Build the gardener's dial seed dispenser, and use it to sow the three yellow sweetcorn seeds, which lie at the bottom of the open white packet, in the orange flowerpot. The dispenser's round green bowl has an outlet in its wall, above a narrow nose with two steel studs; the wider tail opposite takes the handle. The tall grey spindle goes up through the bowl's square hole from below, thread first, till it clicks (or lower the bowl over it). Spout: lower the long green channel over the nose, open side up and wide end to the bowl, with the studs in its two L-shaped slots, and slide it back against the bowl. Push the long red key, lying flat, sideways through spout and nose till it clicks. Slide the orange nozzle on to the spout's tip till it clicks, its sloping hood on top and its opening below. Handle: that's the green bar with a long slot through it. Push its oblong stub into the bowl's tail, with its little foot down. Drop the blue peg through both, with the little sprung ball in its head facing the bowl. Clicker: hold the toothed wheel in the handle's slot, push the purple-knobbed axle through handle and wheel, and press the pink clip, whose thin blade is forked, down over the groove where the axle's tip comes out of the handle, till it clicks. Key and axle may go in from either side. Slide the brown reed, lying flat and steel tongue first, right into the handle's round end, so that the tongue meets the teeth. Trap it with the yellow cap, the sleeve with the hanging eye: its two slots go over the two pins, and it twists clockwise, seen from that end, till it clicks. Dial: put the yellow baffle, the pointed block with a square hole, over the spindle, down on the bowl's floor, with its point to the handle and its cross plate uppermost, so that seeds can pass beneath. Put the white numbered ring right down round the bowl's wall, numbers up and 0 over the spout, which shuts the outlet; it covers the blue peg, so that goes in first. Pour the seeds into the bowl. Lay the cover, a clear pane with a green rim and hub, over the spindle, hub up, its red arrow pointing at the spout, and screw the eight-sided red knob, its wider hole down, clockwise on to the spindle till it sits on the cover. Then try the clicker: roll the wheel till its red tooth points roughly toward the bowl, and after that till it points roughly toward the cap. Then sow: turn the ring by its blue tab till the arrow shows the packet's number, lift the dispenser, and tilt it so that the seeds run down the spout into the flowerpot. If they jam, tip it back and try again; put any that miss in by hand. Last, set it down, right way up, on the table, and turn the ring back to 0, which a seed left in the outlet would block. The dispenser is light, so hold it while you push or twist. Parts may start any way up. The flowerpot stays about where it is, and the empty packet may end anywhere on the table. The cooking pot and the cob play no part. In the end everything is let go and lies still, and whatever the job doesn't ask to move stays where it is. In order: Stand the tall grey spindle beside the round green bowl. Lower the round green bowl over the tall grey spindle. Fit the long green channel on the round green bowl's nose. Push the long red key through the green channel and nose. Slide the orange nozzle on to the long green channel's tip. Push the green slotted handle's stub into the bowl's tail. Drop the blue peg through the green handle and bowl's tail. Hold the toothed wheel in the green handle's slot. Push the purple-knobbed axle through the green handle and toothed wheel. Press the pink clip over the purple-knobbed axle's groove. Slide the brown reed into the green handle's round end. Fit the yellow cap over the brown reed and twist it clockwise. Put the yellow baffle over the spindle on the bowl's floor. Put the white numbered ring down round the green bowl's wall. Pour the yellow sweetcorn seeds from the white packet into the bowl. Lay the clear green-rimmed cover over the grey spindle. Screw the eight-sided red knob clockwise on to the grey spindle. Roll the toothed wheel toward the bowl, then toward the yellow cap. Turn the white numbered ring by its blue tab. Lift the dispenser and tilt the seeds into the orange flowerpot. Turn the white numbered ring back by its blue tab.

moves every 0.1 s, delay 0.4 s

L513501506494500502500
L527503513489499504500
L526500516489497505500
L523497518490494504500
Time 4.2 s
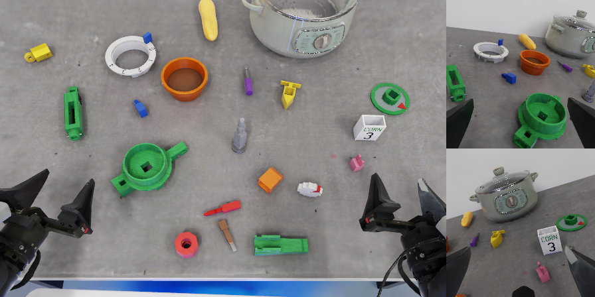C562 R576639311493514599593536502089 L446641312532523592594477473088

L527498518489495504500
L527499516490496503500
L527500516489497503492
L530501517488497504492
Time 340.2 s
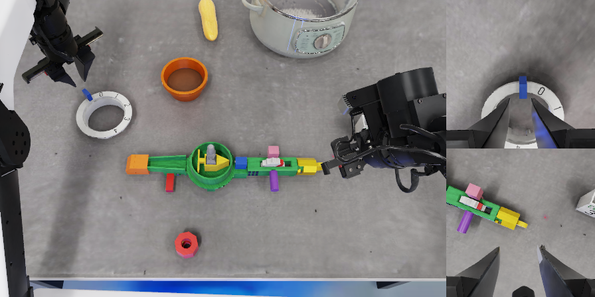C562 R558641322484590540593501536034 L432659371499600500571500571019

L504498502
L504499502
L504499502
L503499502
L503498501
L503498501
L503498502
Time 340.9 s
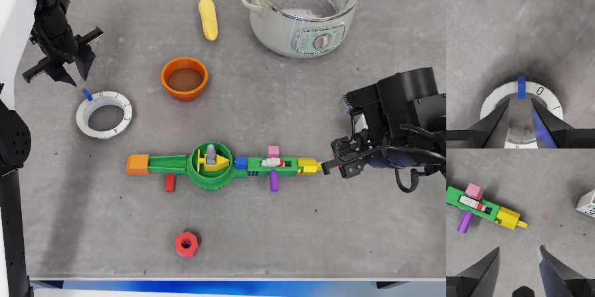C562 R558641322484590540593501536034 L433659372499600501571500570019

L503498502
L502498502
L503499502
L503499501
L502499501
L502499501
L503498502
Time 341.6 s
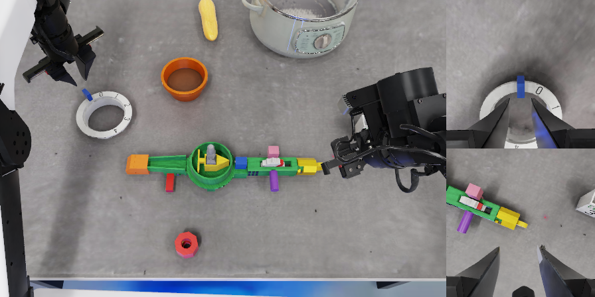C562 R558641322484590540593501536034 L433659372499600501571500570019

L502497502
L502508502
L503516502
L503516503500500499500
L503511504
L502511503
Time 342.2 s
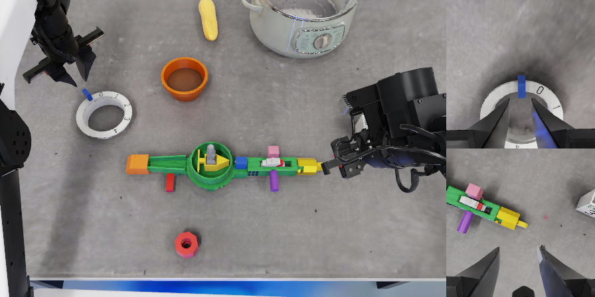C562 R558641322484590540593501536034 L433659371499600500571500570019

L502511503
L502507503
L502503503
L502503503
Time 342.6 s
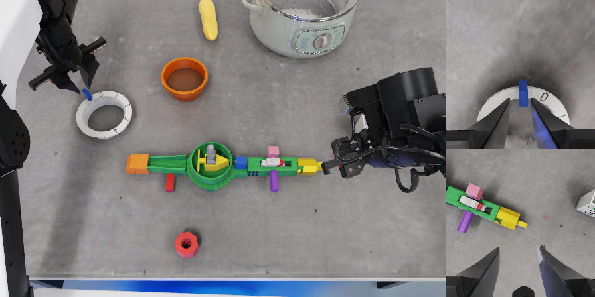C562 R558641322484590540593501536034 L433665371500600498571501570019

L502504503
L502506502
L502504503
L502501503
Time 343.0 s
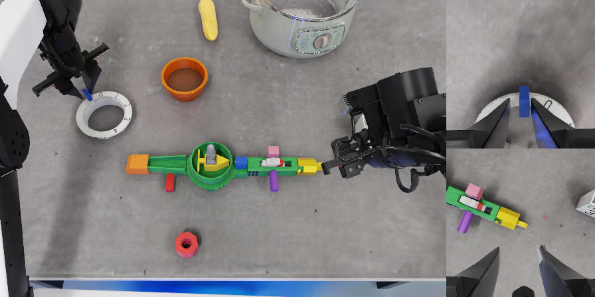C562 R558641322484590540593501536034 L433669371500600498571501570019

L502499503
L503498502
L502498502
L502498502
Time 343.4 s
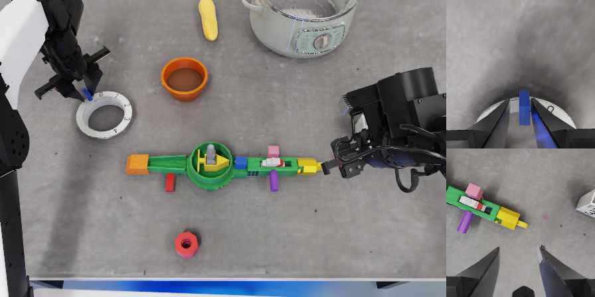C562 R558641322484590540593501536034 L433671371500600498571501570019

L502498502
L502498502
L502498502
L502498502
L502498502
L502498502
L502499502
L502499502
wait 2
L500499501500500500480
L500499500500500500480
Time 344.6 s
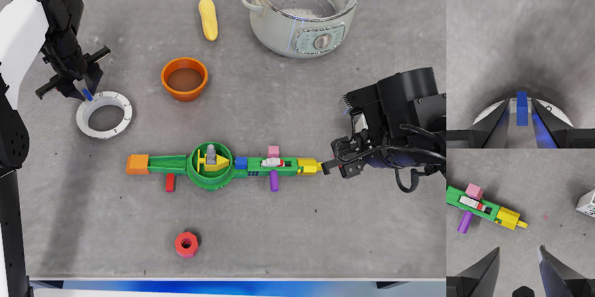C562 R558641322484590540593501536034 L433671371500600499571500570019

L500500500500500500492
L500501500499500500492
L500501499499500500492
hold
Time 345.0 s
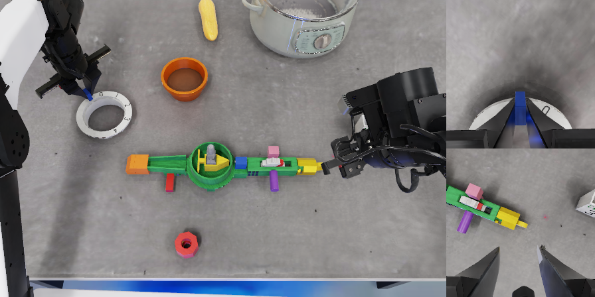C562 R558641322484590540593501536034 L433671372500600500571500570008

hold
hold
hold
hold
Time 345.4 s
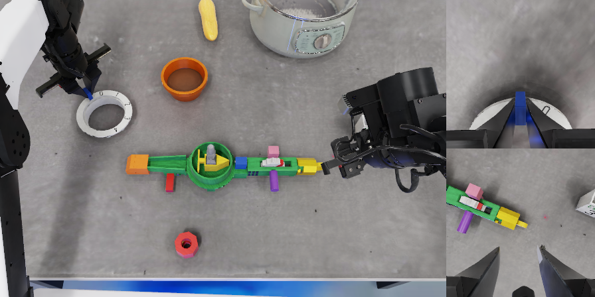C562 R558641322484590540593501536034 L433671372500600500571500570009

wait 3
L501485500
L501470500
L508460493501494500492
L515461485499489500492
L523469479499484499492
L526477477500481499492
L518488485500486500492
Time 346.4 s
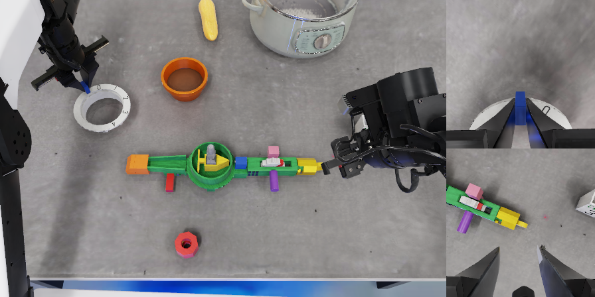C562 R558641322484590540593501536034 L434664372500600501571500571009

L519491487501485500492
L522491481500482500492
L517491486501487500492
L518490487501486500492
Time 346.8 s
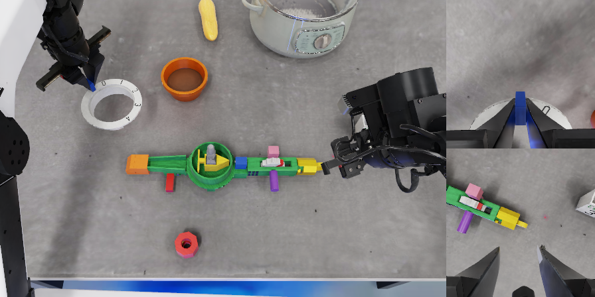C562 R558641322484590540593501536034 L442653365500600499557500582009

L520491483501482500492
L517492486501486500492
L519491486501486500492
L520491482500482501491
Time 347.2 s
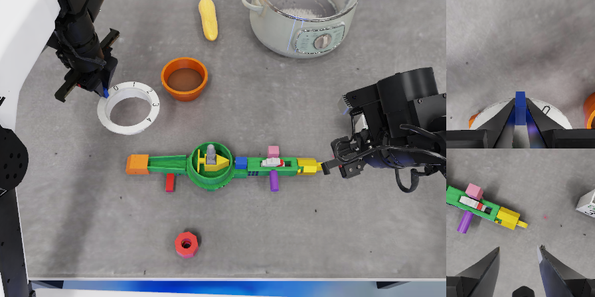C562 R558641322484590540593501536034 L449650358501600499543501590009

L517492485500487501491
L518491484501486501491
L519491481500482501491
L516492486501486500491
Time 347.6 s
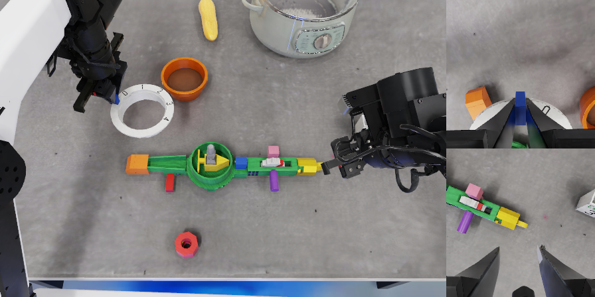C562 R558641322484590540593501536034 L456648352501600499526501597009

L517492485500485500491
L520491481500482500491
L517492484500487501491
L517491483501485500491
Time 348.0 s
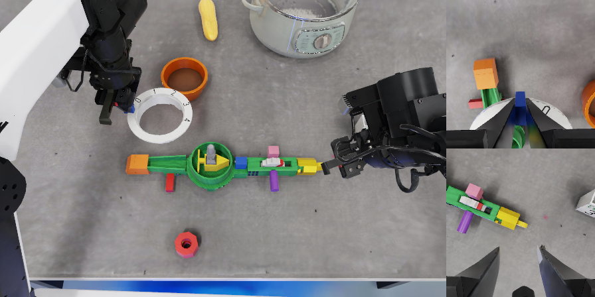C562 R558641322484590540593501536034 L464645345501600500509500600009

L519491481502482500491
L517491485502487500491
L517492486502485499491
L517492484501483499491
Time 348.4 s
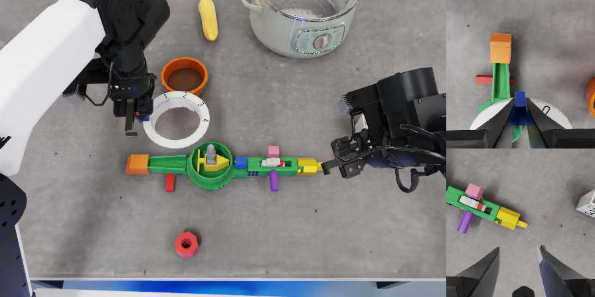C562 R558641322484590540593501536034 L471642339501600500492500600009

L516492485501487499491
L514495487500488499491
L512496488500487499491
L513496487500489499491
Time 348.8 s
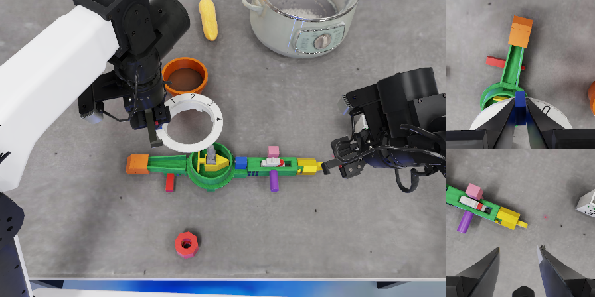C562 R558641322484590540593501536034 L478639333502600502474499597009

L510497489500490500491
L506498493500493500491
L502502496500496501491
L500505498499498502491
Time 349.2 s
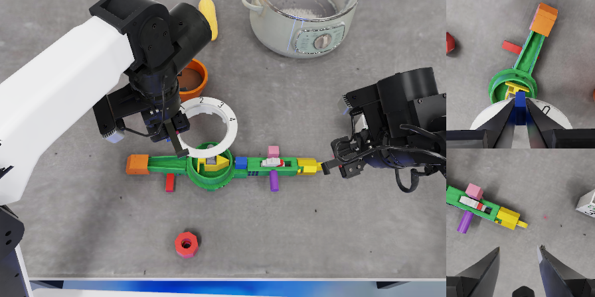C562 R558641322484590540593501536034 L484638328503600503460499592009

L500506499499498502491
L501507499
L501507499499498502491
L501506499
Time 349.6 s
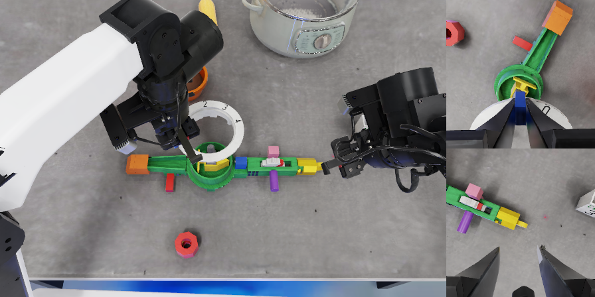C562 R558641322484590540593501536034 L487638325503600502454499589009

L500503499
hold
hold
hold
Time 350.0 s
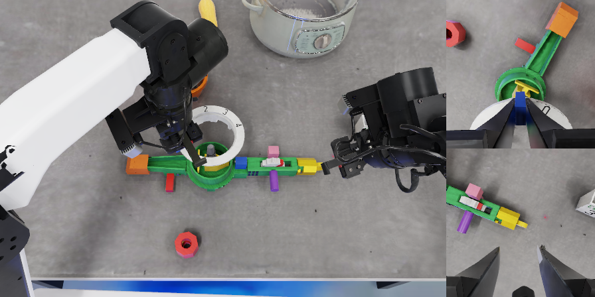C562 R558641322484590540593501536034 L487641324501600500452500588009

hold
hold
hold
hold
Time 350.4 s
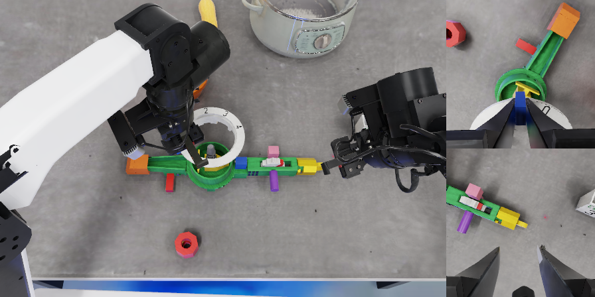C562 R558641322484590540593501536034 L487641324500600500452500588009

L500501500
L500502500
L500504500
L501506501
L501507501
L501507502
L501509502
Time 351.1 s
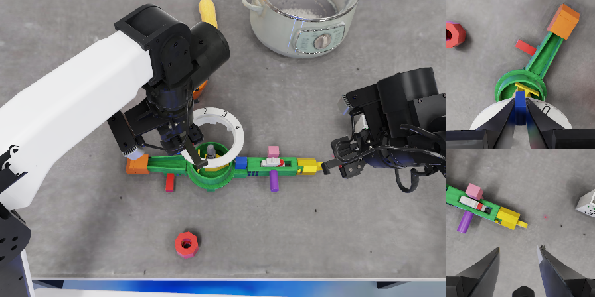C562 R558641322484590540593501536034 L487642324500600500452500588009

L501511502
L501512501
L501512502
L501512502
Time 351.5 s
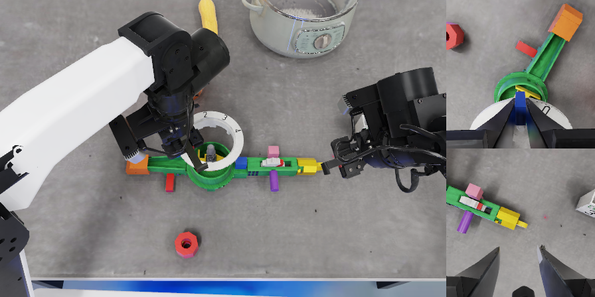C562 R558641322484590540593501536034 L487645324500600500452500588009

L501512502
L501512502
L501512502
L501512502
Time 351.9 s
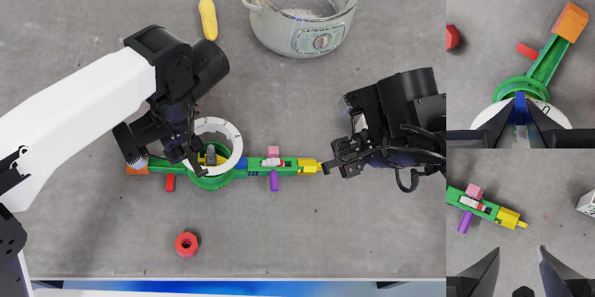C562 R558641322484590540593501536034 L487649324500600500452500588009

L501512503
L501511503
L501511502
L500512502
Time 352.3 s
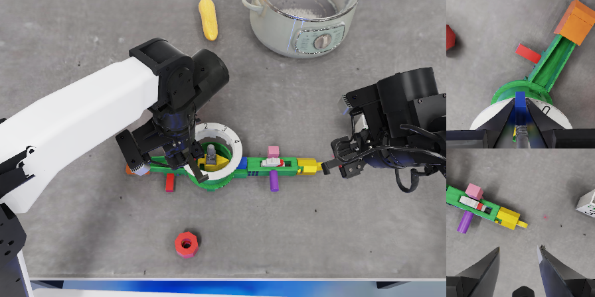C562 R558641322484590540593501536034 L487654324500600500452500587009

L500512502
L500511502
L500510501
L500508501
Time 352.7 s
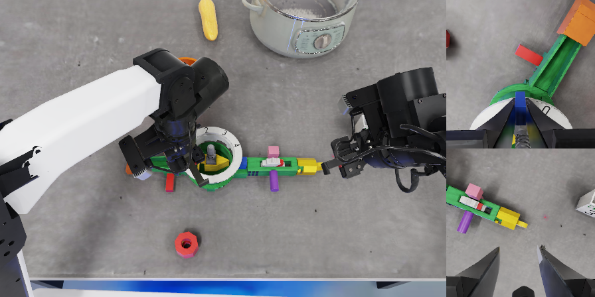C562 R558641322484590540593501536034 L487658324500600500452500587009

L500508501
L500508501
L500508501
L500505501
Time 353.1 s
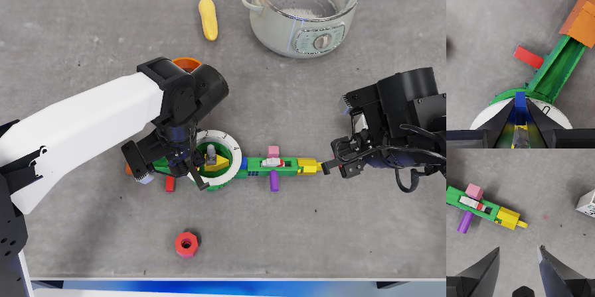C562 R558641322484590540593501536034 L487662324500600501451499587009

L500503501
hold
hold
hold
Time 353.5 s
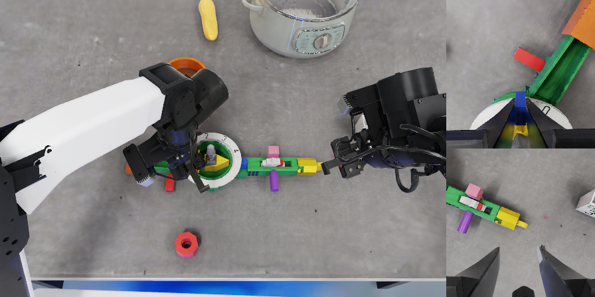C562 R558641322484590540593501536034 L487664324500600501451499587009

hold
hold
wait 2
L500501501499500500514
L500501501499500500509
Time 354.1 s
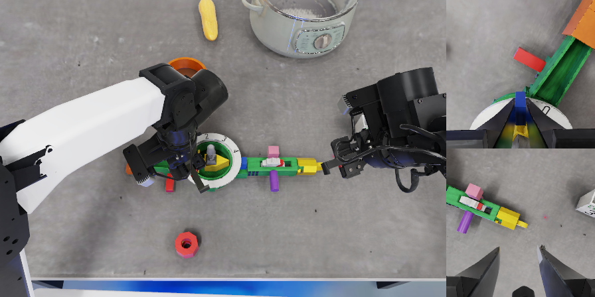C562 R558641322484590540593501536034 L487665324500600501451500587009

L500500500500500500507
hold
hold
hold
R502505505499496493500 L498484499
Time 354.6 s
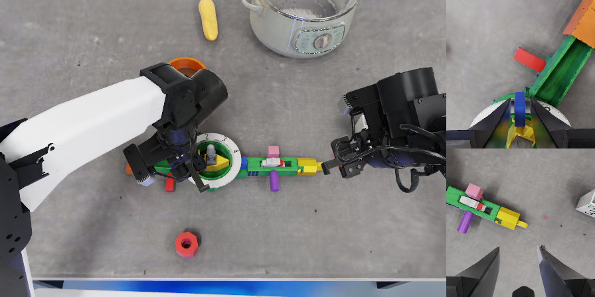C562 R558641322484590540593501536034 L487665324500600500451500587018

R505509510498492487500 L497469499501501500500
R505508508499493489500 L496473498
R505507506498493489500 L484480496504504500500
R504507507498492488500 L472483495507506499500
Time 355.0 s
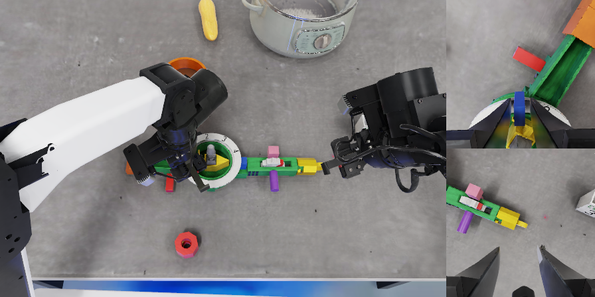C562 R558641323484591539593501536034 L487665325500600500451500587018

R505509507497492488500 L470480498509507498500
R506508507497492488500 L469483500510509498500
R506508508497491488500 L467487499511510498500
R505508508497491488500 L466487500512510499500
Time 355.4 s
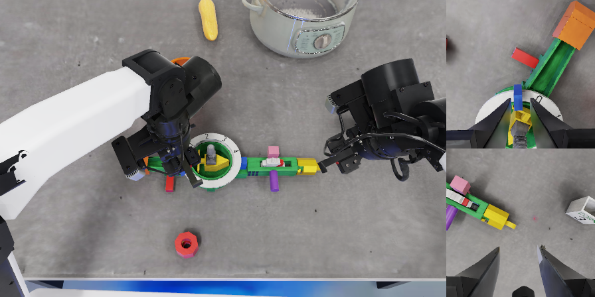C562 R560644326494593536589489544034 L484656324502600504453497588018

R505508507496491488500 L466487500512511499500
R505508507495491488500 L466488500512511499500
R506509507495492488500 L466488499512511499500
R506509507495492488500 L468486500513511499500
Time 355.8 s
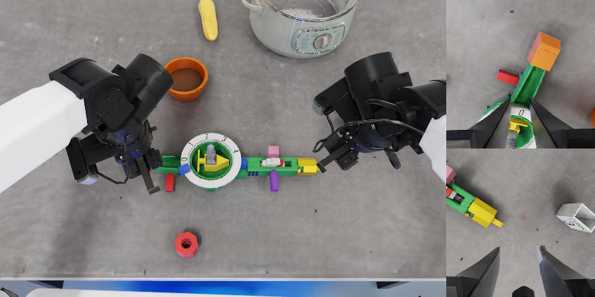C562 R562647330504594533582478553034 L471650323506598516462487591018

R506509507494491488500 L468486499513511499500
R505508507494491488500 L469486499512511500500
R506510508492490486500 L482491500508508500500
R507512510491489485500 L496495501504505500500
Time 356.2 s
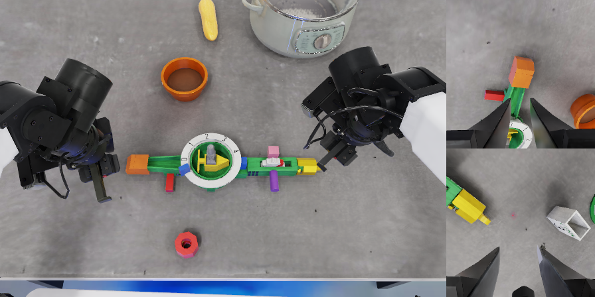C562 R564649333515595529572470563034 L457645322510595530471474592018

R509513510490488484500 L502497502502503499500
R509512510489488484500 L502497502
R508512510488488484505 L501497502
R508513510487488484505 L501497501
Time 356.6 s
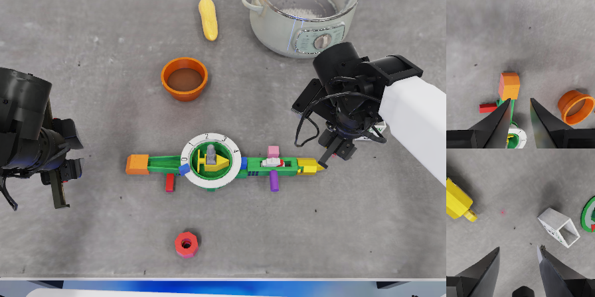C562 R565652337524594525561465571034 L447641322513591539479464591018

R509513509486489484500 L501497501
R509513509485489484500 L501497501
R509513509484489485500 L501497501
R509512508484489485500 L501497501
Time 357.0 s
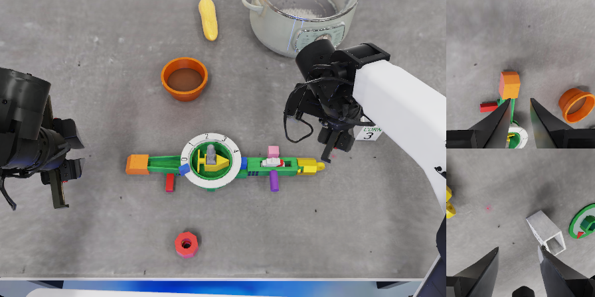C562 R568657344540590518540464584037 L447642322514591539481464591018

R509511507484490486500 L501498501
R508510505486492488500
R507509502487494490500
R505505499491496494500
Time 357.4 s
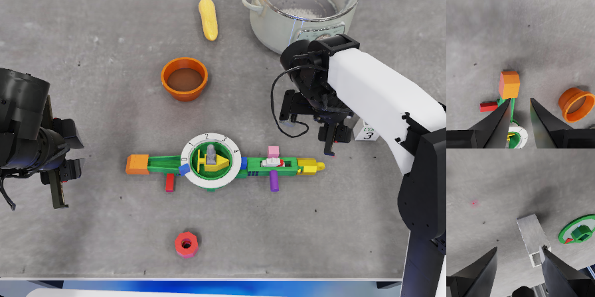C562 R570661349554583511523473594039 L447641322514591540481463591018

R505504498492497495500
R505504500491497495500
R506507501490496493500
R506507500490496493500
